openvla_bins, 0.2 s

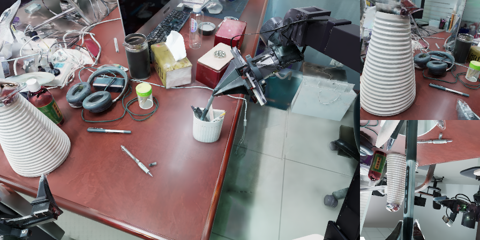R 93 -69 588, -83 47 30, 29 83 -48, 9. L -306 127 470, -19 -73 66, 98 -22 4, 88. Camera 606, 0 -65 -76

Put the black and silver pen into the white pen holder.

125 136 140 128 128 128 0 128 128 128 128 128 128 255
